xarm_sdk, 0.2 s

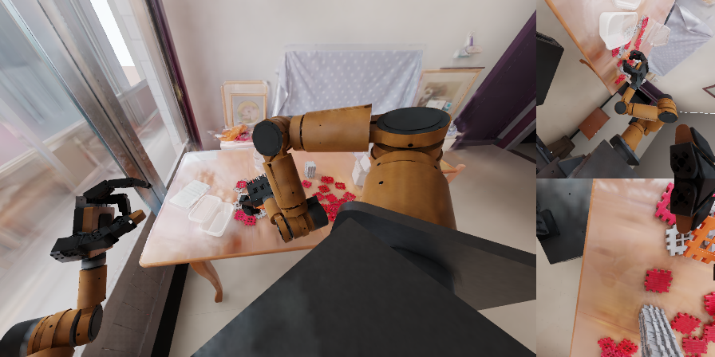R 516 -330 55, -9 -4 -99, -56 83 2, 51, tips -93 -73 150, -112 -134 148, -79 -142 151, -38 -90 41, -19 -109 34. L 523 40 329, -39 -92 2, 92 -39 10, 69, tips -93 70 152, -117 143 154, -92 160 151, -37 91 42, -18 109 35. Base. Head -38 42. Camera 79 -39 686, 59 -46 -66, -61 -79 0
right.set_servo_cartesian([515.8, -329.7, 54.6, 179.1, -5.9, -145.9])
right.set_gripper_position(287)
right.move_thumb(-93.1, -72.6, 150.0)
right.move_index(-112.3, -133.7, 148.3)
right.move_middle(-78.9, -142.1, 150.6)
right.move_ring(-37.8, -90.5, 41.3)
right.move_little(-19.0, -108.9, 34.2)
left.set_servo_cartesian([523.0, 40.2, 328.9, 77.2, 84.4, -35.7])
left.set_gripper_position(389)
left.move_thumb(-93.5, 70.3, 152.1)
left.move_index(-117.2, 142.8, 154.0)
left.move_middle(-91.9, 160.1, 151.2)
left.move_ring(-37.4, 90.8, 41.5)
left.move_little(-18.4, 109.1, 34.9)
base.move(0.0, 0.0, 0.0)
head.move(-38.0, 42.0)

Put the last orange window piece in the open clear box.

right.set_servo_cartesian([522.2, -325.5, 63.1, 179.1, -5.9, -145.9])
right.set_gripper_position(279)
right.move_index(-112.5, -133.7, 147.7)
right.move_ring(-37.7, -90.7, 42.1)
right.move_little(-19.0, -108.9, 34.4)
left.set_servo_cartesian([522.9, 40.1, 328.6, 77.1, 84.4, -35.7])
left.set_gripper_position(383)
left.move_thumb(-93.3, 70.4, 152.0)
left.move_index(-117.6, 143.2, 154.0)
left.move_middle(-92.0, 160.2, 151.0)
left.move_ring(-37.3, 90.9, 41.8)
left.move_little(-18.4, 109.2, 35.2)
head.move(-37.9, 42.0)
